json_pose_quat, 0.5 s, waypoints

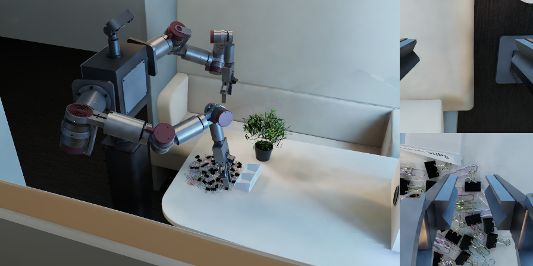R 489 -99 45, 21 1 -98, 4 -100 -1, 28. L 311 463 109, -1 -1 -100, -2 -100 1, 82. Camera 858 -1477 1267, -28 78 -56, 94 34 0
{"right": {"position": [0.489, -0.099, 0.045], "rotation": [0.005, -0.994, -0.021, -0.106], "gripper": 0.028}, "left": {"position": [0.311, 0.463, 0.109], "rotation": [0.004, 1.000, -0.012, -0.007], "gripper": 0.082}}

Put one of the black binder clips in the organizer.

{"right": {"position": [0.490, -0.100, 0.021], "rotation": [0.006, -0.994, -0.023, -0.106], "gripper": 0.026}, "left": {"position": [0.312, 0.461, 0.109], "rotation": [0.004, 1.000, -0.012, -0.006]}}
